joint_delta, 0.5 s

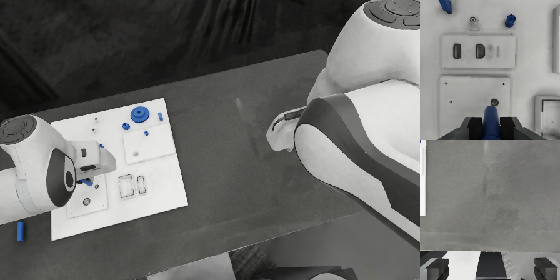R joints 1 -37 -1 -158 -1 119 46, 325 -249 316, -4 -1 -100, -1 -100 1, 78. L joints 9 19 -6 -140 5 158 46, 479 272 88, -1 0 -100, -3 -100 0, 15. Camera 167 8 790, 41 -12 -90, -30 -95 -1

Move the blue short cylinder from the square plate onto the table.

R500500500500500500500501 L580470507452478523614494
